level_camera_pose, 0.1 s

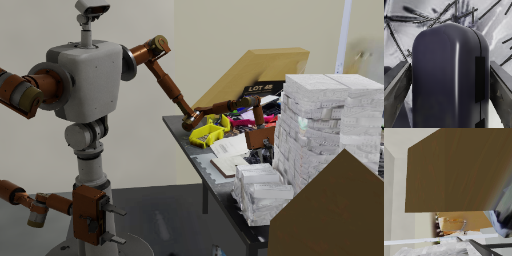R -195 645 969, 90 8 -44, -8 100 3, 84. L 350 798 1749, 19 93 -32, -93 6 -37, 43. Base. Camera 876, 0 34 94, 100 0 0
R451661492590508456492600503084 L587700687519593468407506463043 B500500500

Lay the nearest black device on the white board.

R451661492590508457492600503084 L580697692523592469407511465000
